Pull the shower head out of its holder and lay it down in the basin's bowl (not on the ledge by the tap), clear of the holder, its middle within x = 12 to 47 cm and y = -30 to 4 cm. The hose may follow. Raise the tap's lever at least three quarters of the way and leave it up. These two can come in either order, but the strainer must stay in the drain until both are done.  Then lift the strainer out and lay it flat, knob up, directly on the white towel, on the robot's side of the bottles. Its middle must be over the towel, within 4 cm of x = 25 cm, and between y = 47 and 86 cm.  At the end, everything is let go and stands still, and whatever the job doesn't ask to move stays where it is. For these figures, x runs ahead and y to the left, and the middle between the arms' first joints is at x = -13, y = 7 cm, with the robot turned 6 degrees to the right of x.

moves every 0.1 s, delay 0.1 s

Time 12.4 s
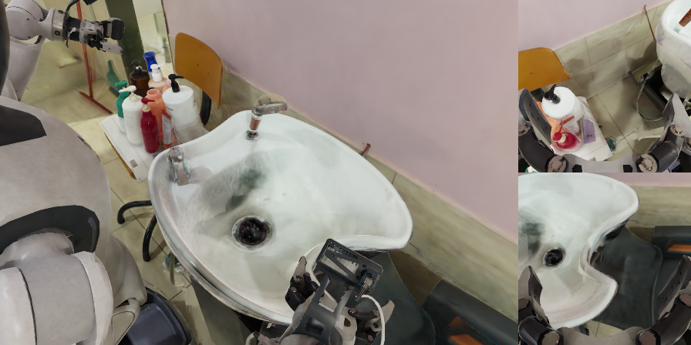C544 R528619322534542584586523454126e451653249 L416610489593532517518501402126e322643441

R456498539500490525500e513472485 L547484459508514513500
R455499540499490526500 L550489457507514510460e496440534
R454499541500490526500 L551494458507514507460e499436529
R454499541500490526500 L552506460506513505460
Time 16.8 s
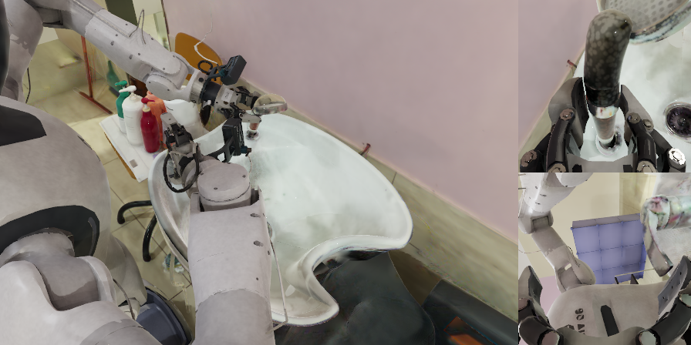C544 R456619394442520579510598483126e490593263 L504632436594523476470529409035e378570464

hold
R506499492 L502491497
R511499483 L504481493
R525499468500502498500 L510466484
R534498456500503497500 L515454476500501497490
R542495453504507489500 L521455467
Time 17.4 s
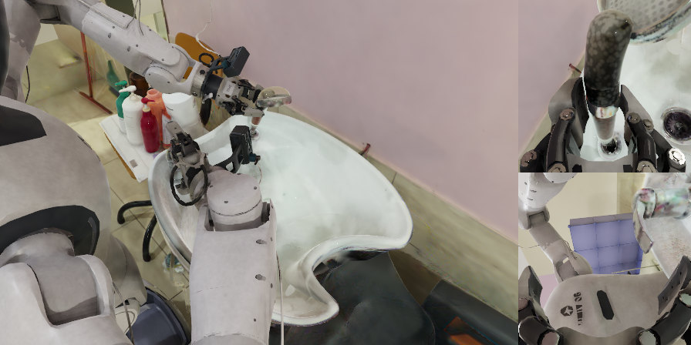C544 R464619382443522579513598482126e483607254 L508622432594524477470529409035e380566461

R545494454506511481500 L526454461
R545491457508512477500 L531451456
R543491458509512475500 L532451455
R543493458508513474500 L534454454
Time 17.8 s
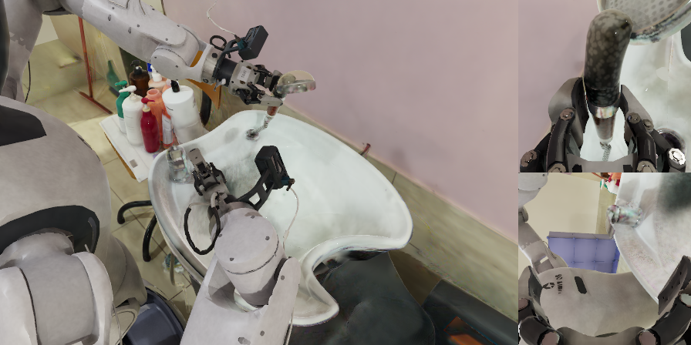C544 R482616363464530588543589487126e467635246 L519605416594524477470528409035e388560453

R543493458507513475500 L535456453
R544494457507513475500 L536487454502501502490
R546496457506514475500 L536515456504501505490
R547500457503514475500 L530547466504501508490
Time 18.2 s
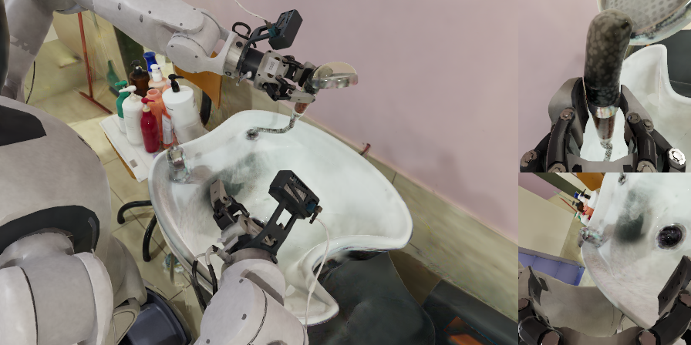C544 R500613345492530595571568484126e454649247 L533599398593528476468530410035e401558442

R548502457501513474500 L524559475504500507490
R550506458497514475500 L518569486505500510490
R551509459494514477500e489502498 L514572490507501514490
R547510463491513479500e492498496 L508571500509501517490
